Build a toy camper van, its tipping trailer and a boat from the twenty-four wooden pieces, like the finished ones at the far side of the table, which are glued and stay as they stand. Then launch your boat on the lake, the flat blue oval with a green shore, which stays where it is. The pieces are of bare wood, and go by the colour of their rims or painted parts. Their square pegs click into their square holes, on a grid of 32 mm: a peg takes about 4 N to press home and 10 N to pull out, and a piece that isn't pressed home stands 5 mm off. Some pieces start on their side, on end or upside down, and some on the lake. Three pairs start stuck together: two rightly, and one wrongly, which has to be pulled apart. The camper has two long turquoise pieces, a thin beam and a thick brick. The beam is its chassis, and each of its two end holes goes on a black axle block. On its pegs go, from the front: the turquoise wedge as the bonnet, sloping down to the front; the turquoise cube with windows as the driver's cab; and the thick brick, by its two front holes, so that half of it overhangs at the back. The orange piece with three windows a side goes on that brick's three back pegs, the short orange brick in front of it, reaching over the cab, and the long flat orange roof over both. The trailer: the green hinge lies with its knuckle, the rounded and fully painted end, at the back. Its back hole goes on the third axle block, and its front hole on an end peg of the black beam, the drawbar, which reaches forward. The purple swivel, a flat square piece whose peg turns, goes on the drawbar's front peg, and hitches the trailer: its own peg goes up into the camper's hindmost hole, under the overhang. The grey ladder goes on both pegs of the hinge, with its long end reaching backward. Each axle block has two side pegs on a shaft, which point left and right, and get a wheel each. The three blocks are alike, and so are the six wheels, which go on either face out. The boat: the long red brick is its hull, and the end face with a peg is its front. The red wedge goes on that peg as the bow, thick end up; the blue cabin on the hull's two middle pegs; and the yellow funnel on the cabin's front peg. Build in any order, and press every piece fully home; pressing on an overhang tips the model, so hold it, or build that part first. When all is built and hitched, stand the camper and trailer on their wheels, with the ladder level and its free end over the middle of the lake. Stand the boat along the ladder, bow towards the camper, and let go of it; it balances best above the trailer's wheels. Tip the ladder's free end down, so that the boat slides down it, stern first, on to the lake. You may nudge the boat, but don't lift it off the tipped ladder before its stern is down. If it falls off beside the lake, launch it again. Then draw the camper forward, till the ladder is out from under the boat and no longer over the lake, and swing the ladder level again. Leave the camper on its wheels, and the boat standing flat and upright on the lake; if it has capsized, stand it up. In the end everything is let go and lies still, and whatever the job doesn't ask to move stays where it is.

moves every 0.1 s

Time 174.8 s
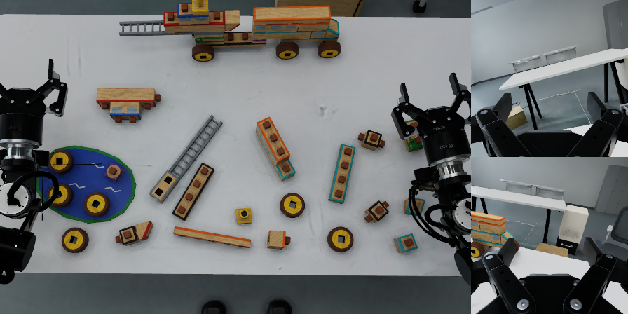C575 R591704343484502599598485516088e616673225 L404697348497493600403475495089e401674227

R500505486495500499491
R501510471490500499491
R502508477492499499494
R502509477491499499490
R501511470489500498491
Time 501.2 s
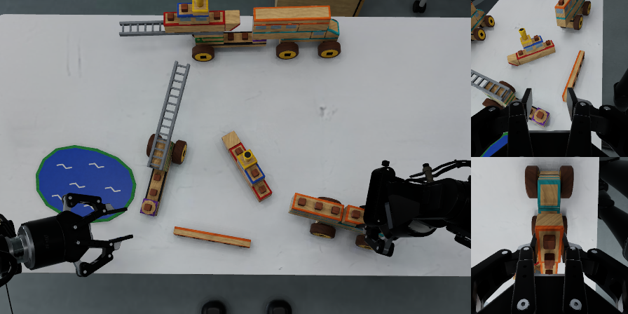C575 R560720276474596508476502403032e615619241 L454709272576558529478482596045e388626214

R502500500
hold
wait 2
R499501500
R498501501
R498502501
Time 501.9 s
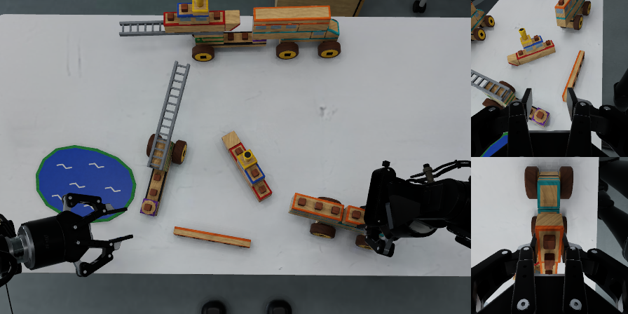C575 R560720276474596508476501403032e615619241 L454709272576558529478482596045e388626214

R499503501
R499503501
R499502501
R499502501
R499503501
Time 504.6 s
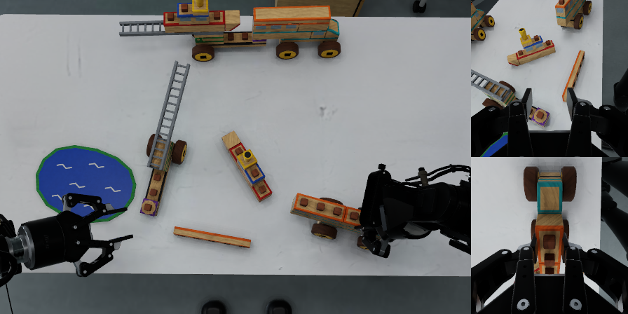C575 R560724276475597509474502403032e614621243 L454709272576558529478482596045e388626215

R501503498
R503503498
R503503498
R503503498
R503503498
R503503497
R503503497
R503503498
R503503498
R503503498
R503503498
R503503497
R503503497499500499516 L507510500498504505496
R503503498499500499516 L514520500495508510500
R503503498499500499513 L521523501495511511492
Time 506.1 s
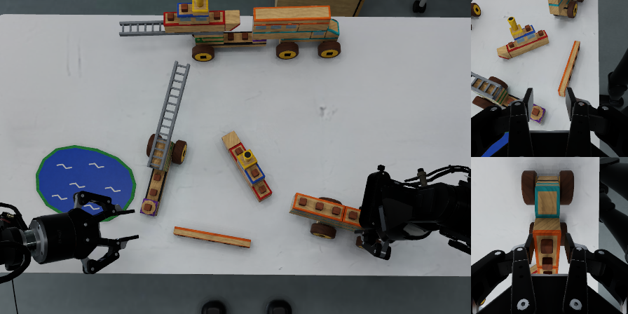C575 R561725275476597507474501403045e614621243 L457715271572566521485485598041e389627221

L522524500495512511493
L521525500495512512491
L521525500494512512493
R503487499 L521525500494512512500
R506476498 L520524500495511511500
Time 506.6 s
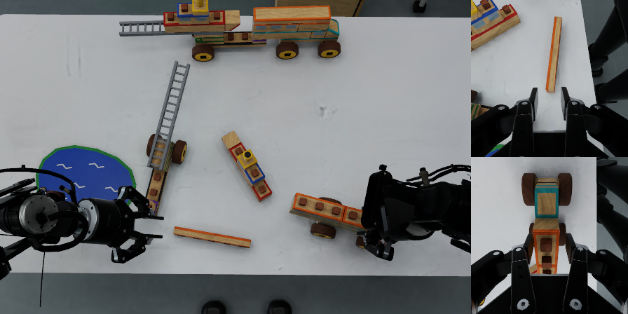C575 R562722274477597507474500403046e615620242 L466728271557582500507494600031e398630240

R504480501 L514515499497507507500
R503483501 L510512499498504503500
R504483498 L508513500499503502500e515502516
R503483500 L508514499499502502500e515502516
R503487500 L506511499499502502500
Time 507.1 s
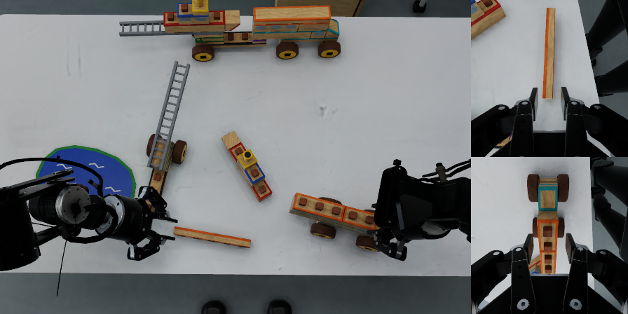C575 R564714274477597507474501403046e617616236 L471735271552585495514498599031e405632249

R502489500 L505508500499502502500
R501491499 L504507499
R501492499 L504507498
R501492500 L503507499499501501500
R501492500 L503507499e510501508
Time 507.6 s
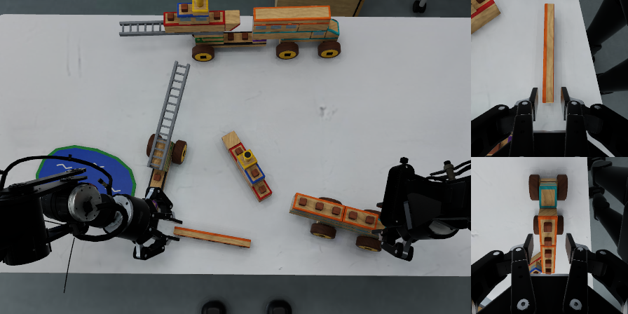C575 R565710274477597507474501403046e618615233 L473738271550586493515499599030e408634252

R501493500 L503506499499501501500
R501496500e498493498 L502503500
Re497493499
hold
hold
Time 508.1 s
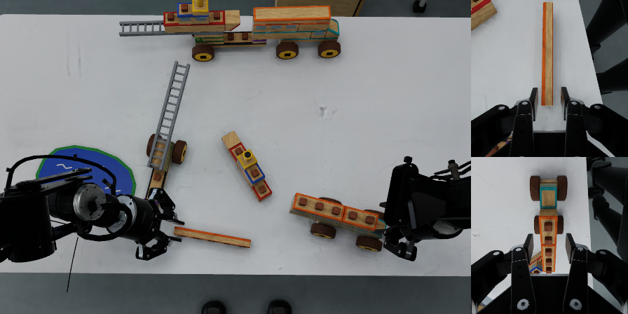C575 R565709274477597507474501403046e617613233 L473740271549587492516500599030e410634254

hold
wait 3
R489494504498503502500 L505509500
R480488508497505505500 L510517499
R475483513497506505500 L510516496
R473482513495508506500 L507511497
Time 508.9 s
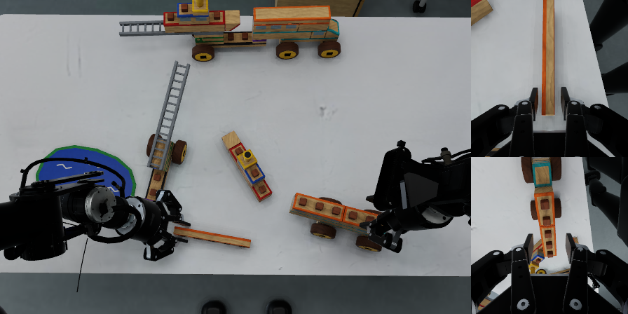C575 R556703277470595504466493406046e614612236 L476745271549587492516500599030e413638256

R478485512497506505500 L505508499
R478486512497506504500 L504506499
R474484512495507505500e484491513 L503504499
R477485512496506505500e484490511 L502503499
R475495511497506504500 L501502500500500500469
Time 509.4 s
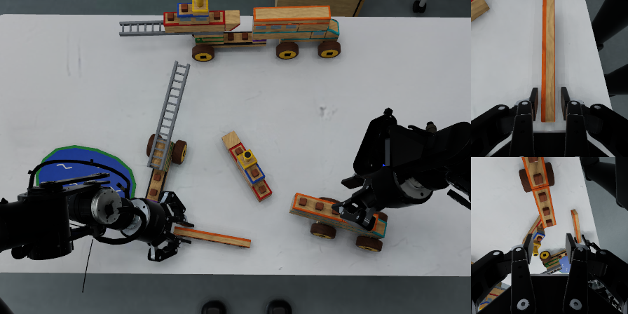C575 R544696282461592501456482412046e608609242 L477747270549587492516500599024e414640257

R469504511497506505500 L501501500500500500469
R481505506498503503500 L501501499500500500482
R495502502 L501501499500500500484
L500500499500500500484
L500500499500500500484
hold
L501486500
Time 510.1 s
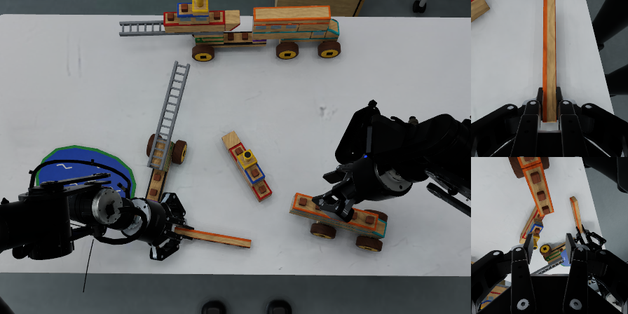C575 R537697285458591501453479414046e605610247 L478746270549587492517500599016e414639257

L501471500501500500490
L510465507509501496490
L518467511515502493490
L513481506509501495490
Re496495500 L513486506510501496490
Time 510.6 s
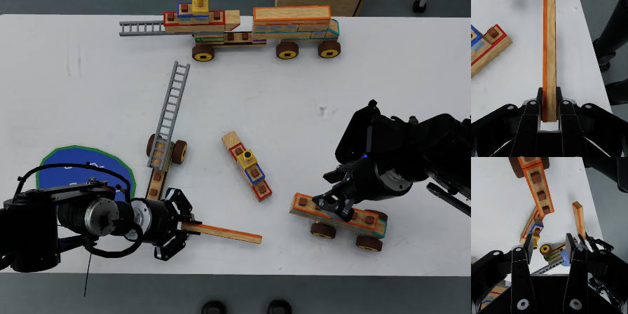C575 R537697285458591501453479414046e604610247 L483734273554584504518484597016e410633254

Re495494500 L518484509515502494490
L522482508516503492490
L521484508516502493490
L522485507516502493490
L523486506516502493490
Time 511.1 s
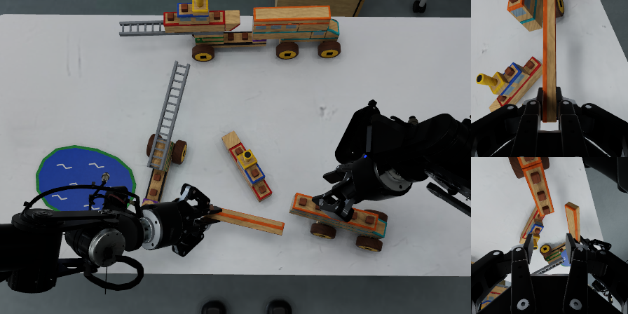C575 R537697285458591501453479414046e604608247 L494725279565572526517453586016e409635253

L523487505515503493490
L523487505515503492490
L522486507516502492490
L522487506515502493490
L523487505515503493490
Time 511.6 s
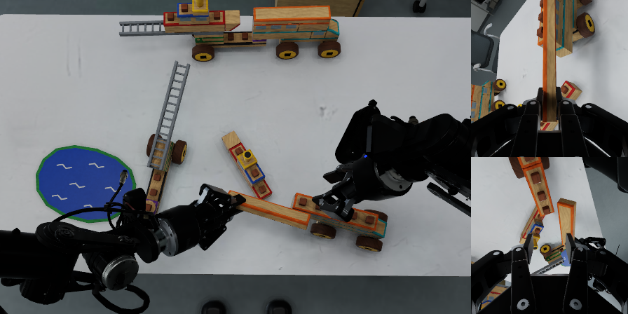C575 R537697285458591501453479414046e603608247 L506718283575551542512427567016e412642255

L523487507516503493490
L522488507516502493490e504528499
L522488507516502493490e502531496
L511495504508501496490
L510495504507501497490
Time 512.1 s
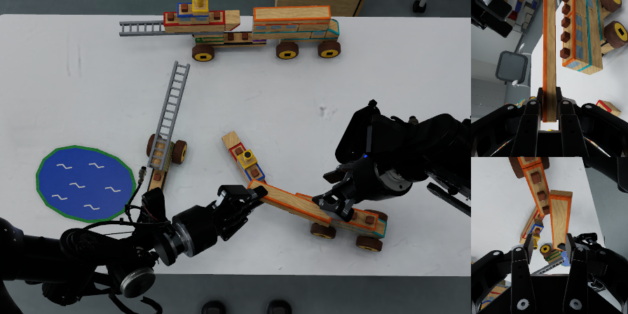C575 R537697285458591501453479414046e603608247 L515712286581532550506412547016e415653255

L513491506510501496490e502520495
L515492505509502496490e501524492
L506498503504500497490
L505498503504500498490
L507496503505501498490
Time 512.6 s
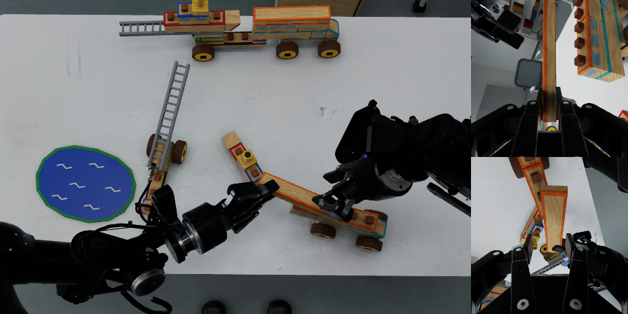C575 R537697285458591501453479414046e603608247 L520709288583521551502406535016e416660253

L507495503505501498490e499516492
L507496502505500498490e497519488
Re497496500 L504498503504499498490
Re496496500 L505498503504500498490
L505496503504501498490
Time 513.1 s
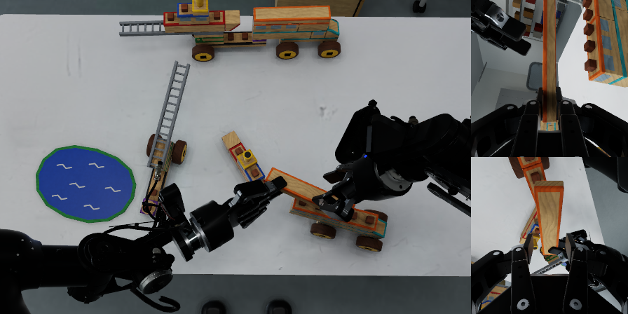C575 R537697285458591501453479414046e603607247 L523706290584513552498404527016e416666251

L503498501e498510492
Le496509492
L498502501
L498501501
hold
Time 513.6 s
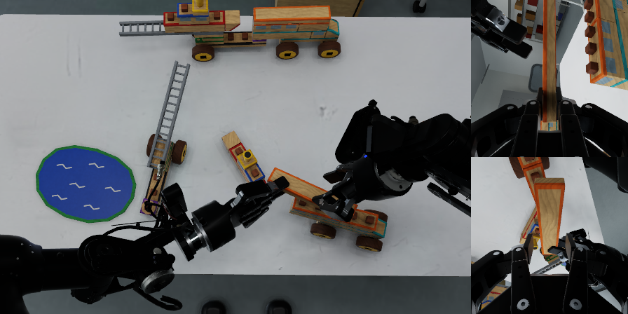C575 R537697285458591501453479414046e602607247 L524706289585512552498403526016e416668249

hold
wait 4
R498507500
R496512500
R496513499
R497510499
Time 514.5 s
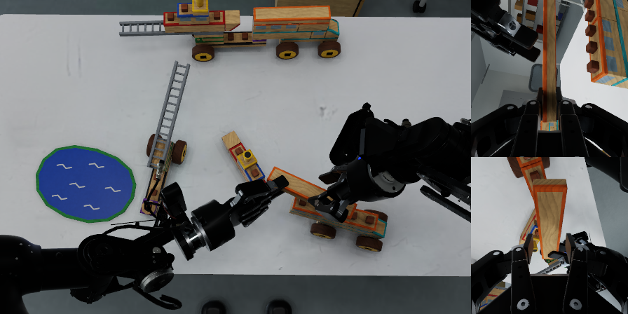C575 R536701285458591501453479414046e601608249 L524706290585512552498403525016e416668249

R498508499500499500500
R498507500
R498508500
R498506501
R498505500
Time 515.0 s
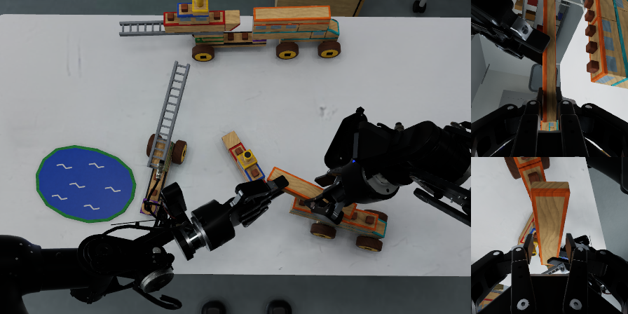C575 R535704284457591500454479414046e600610250 L524706290585512552498403525016e416668249

R498505501
R499503500500500501460
R500501501500500501460e504504500
R500500501500500500467
R500500500500500500469
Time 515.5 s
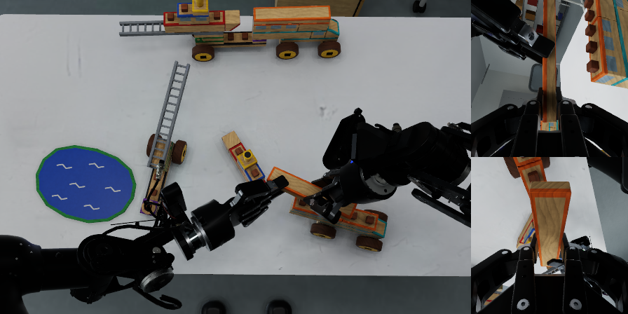C575 R534705285457590500454478414032e601611251 L524706290585512552498403525016e416668249

R500500500501500500469
R500500500500500500469
hold
hold
hold
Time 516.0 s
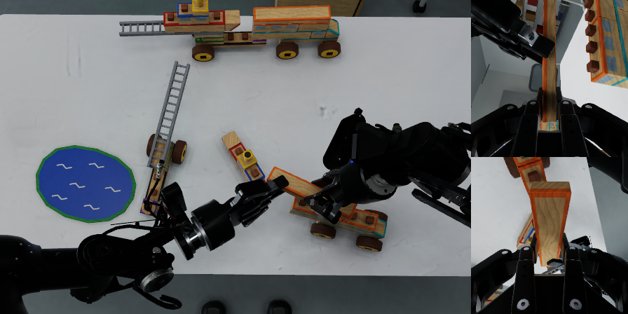C575 R534705285457590500454478414032e601611251 L524706290585512552498403525016e416668249

hold
L501500500500500500515
L501500500500500500515
L500500500500500500512
hold
hold
